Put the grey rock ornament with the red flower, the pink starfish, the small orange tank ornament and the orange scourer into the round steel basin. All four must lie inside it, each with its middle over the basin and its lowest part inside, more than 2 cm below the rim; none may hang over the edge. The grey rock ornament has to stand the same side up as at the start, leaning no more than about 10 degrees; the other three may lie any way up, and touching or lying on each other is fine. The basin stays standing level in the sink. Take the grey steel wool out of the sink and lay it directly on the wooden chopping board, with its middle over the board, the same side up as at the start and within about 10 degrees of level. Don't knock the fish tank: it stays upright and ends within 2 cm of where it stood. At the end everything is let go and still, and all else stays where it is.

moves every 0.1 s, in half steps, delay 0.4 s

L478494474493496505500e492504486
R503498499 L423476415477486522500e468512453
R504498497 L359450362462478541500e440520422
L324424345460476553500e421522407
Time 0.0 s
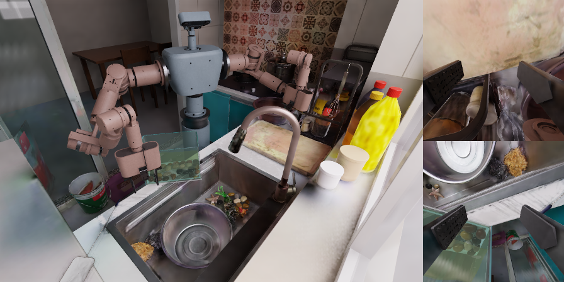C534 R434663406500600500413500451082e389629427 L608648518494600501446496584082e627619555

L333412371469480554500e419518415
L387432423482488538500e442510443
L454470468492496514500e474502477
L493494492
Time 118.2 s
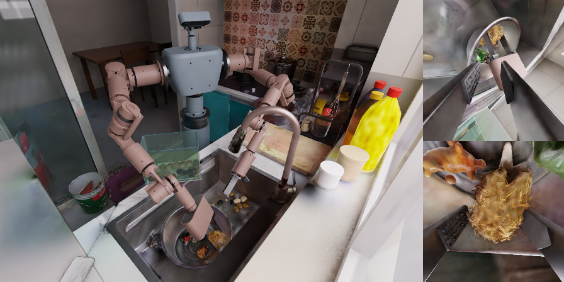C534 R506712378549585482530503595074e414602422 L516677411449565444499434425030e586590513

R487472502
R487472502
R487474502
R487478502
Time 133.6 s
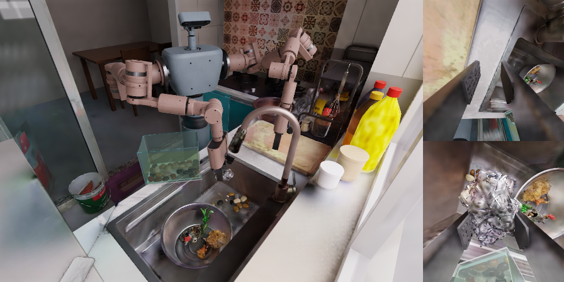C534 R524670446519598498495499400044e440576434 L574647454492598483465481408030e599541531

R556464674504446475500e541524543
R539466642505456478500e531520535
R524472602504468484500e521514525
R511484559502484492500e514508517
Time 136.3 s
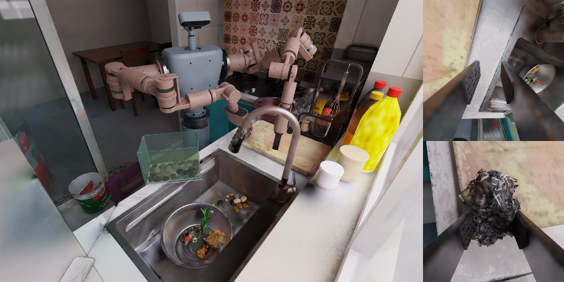C534 R549663508539588525563494423044e457590449 L574647454492598483465481408030e599541531

R499504502
hold
hold
hold
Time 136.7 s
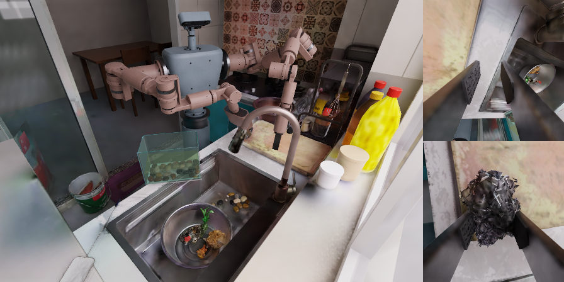C534 R549664508539589525563494423044e457592450 L574647454492598483465481408030e599541531

hold
R500500500500500500528
R500500500500500500528
R500500500500500500509
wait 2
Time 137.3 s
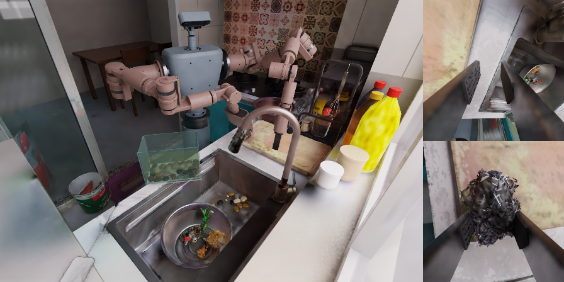C534 R549665508539589525563494423063e457592450 L574647454492598483465481408030e599541531

hold
R495490497
R490480493
R487476491
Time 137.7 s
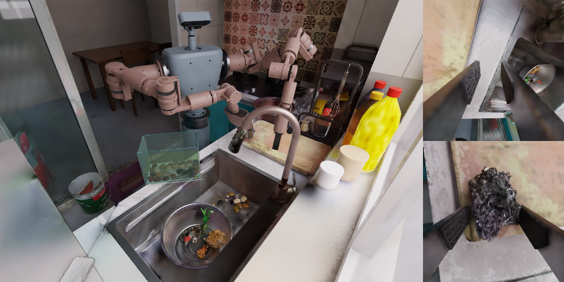C534 R549665508539589525563494423071e457592450 L574647454492598483465481408030e599541531

R487476491
R489476492
R490476490
R488476489
R487476491
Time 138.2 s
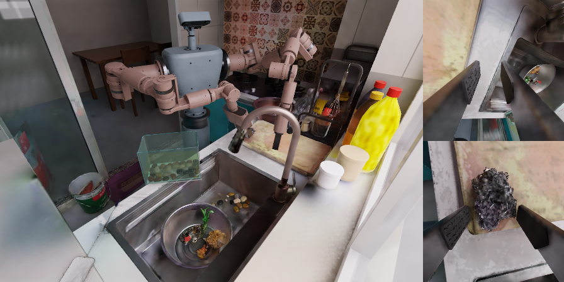C534 R547660506539589525563494423071e456590448 L574647454492598483465481408030e599541531

R487476491
R487476491
R494486494
R499496497e500508500
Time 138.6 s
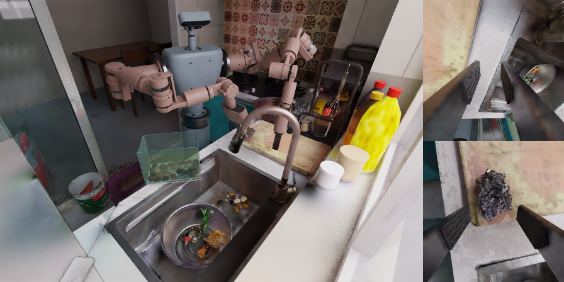C534 R544655504539589525563494423071e454587445 L574647454492598483465481408030e599541531

Re500510500
hold
hold
hold
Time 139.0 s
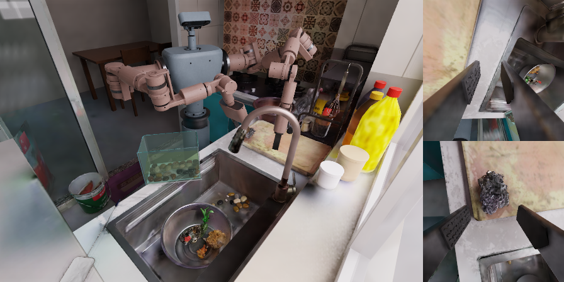C534 R543652503539589524563494422071e453585444 L574647454492598483465481408030e599541531

hold
hold
hold
hold
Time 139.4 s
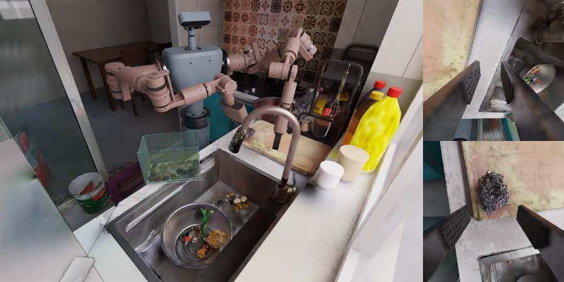C534 R542652503539589525563494422071e453586444 L574647454492598483465481408030e599541531

hold
hold
hold
hold
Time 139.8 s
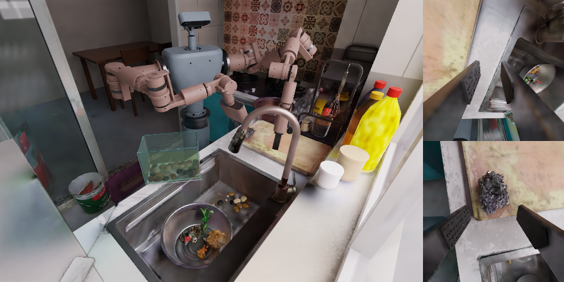C534 R542652503539589525563494423071e453586444 L574647454492598483465481408030e599541531

hold
hold
hold
hold
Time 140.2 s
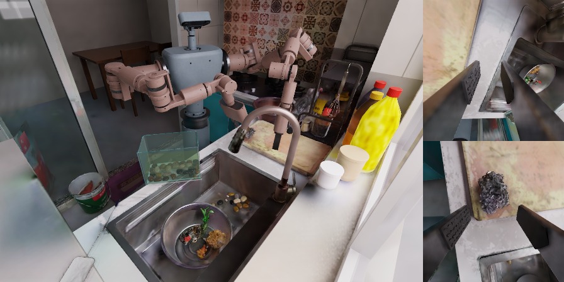C534 R542652503539589525563494423071e453586444 L574647454492598483465481408030e599541531

done
